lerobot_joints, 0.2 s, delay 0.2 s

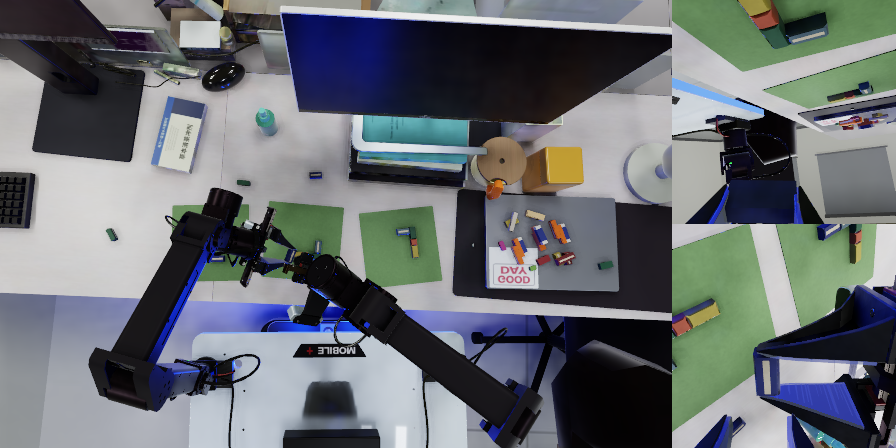R joints 52 93 77 -33 -3 -107, 268 52 162, 32 54 -78, 23 76 61, 27. L joints -16 101 77 -62 51 -80, 283 86 128, -22 -76 -61, 92 -37 13, 30. Camera 273 4 958, 9 -3 -100, -1 -100 3
{"right_j1.pos": 52.3, "right_j2.pos": 93.5, "right_j3.pos": 76.7, "right_j4.pos": -33.0, "right_j5.pos": -2.6, "right_j6.pos": -107.3, "right_grip.pos": 31, "left_j1.pos": -15.6, "left_j2.pos": 100.9, "left_j3.pos": 76.5, "left_j4.pos": -62.2, "left_j5.pos": 50.6, "left_j6.pos": -80.2, "left_grip.pos": 35}

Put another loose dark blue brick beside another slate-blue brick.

{"right_j1.pos": 53.3, "right_j2.pos": 97.8, "right_j3.pos": 75.8, "right_j4.pos": -26.8, "right_j5.pos": -1.4, "right_j6.pos": -107.1, "right_grip.pos": 32, "left_j1.pos": -15.6, "left_j2.pos": 100.9, "left_j3.pos": 76.5, "left_j4.pos": -62.3, "left_j5.pos": 50.6, "left_j6.pos": -80.2, "left_grip.pos": 0}
